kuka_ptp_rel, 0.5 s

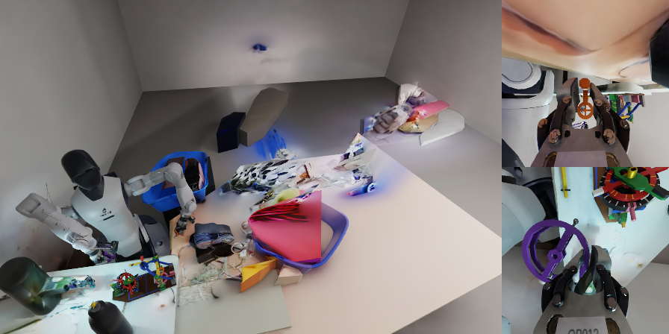R joints -116 84 119 -103 50 -30 51, 368 -89 283, 2 10 -99, 95 -30 -1, 10. L joints -41 -35 121 -108 -138 7 -39, 219 386 53, 19 -54 -82, 94 34 -1, 18. Camera 1532 217 1658, -66 42 -62, 53 85 0

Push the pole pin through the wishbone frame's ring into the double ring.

R: PTP_REL {A1 -3.63, A2 -1.77, A3 -2.95, A4 1.15, A5 17.99, A6 13.61, A7 -2.26}
R: GRIP(0.0)
L: PTP_REL {A1 -13.91, A2 -9.57, A3 8.70, A4 -20.05, A5 2.05, A6 -14.03, A7 3.72}
L: GRIP(0.0)
